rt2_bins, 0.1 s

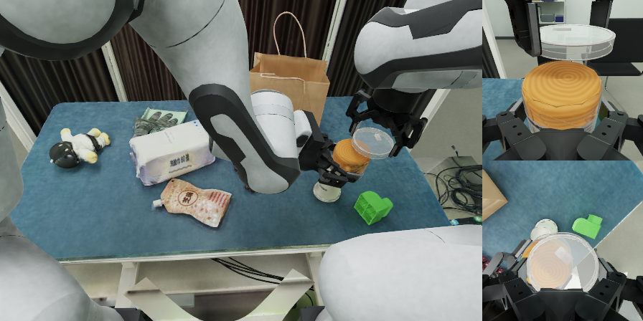R 326 -319 239, 0 0 -100, -70 -71 0, 81. L 332 -288 167, 10 -93 -35, -99 -11 0, 82. Camera -132 -22 692, 67 -3 -75, -2 -100 2

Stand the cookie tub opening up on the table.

0 127 117 128 128 127 122 45 128 128 128 128 128 128 45
